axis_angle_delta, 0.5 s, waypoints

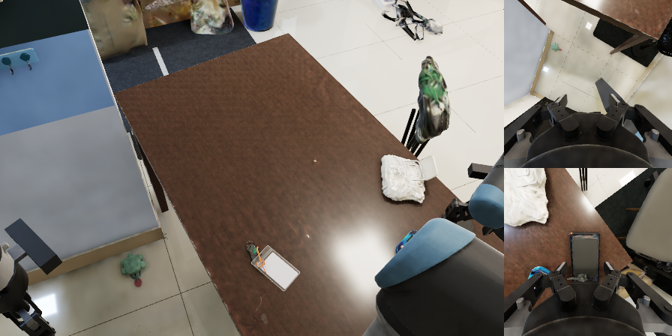R 605 -652 62, -1 0 -100, -23 -97 0, 76. L 324 254 301, -2 2 -100, -65 -76 0, 85. Camera 103 -97 967, 61 -1 -79, -2 -100 0

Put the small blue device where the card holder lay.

right position: -2.1 13.3 -0.8; rotation: -0.01 -0.01 -1.00 31.1; gripper: 7.6
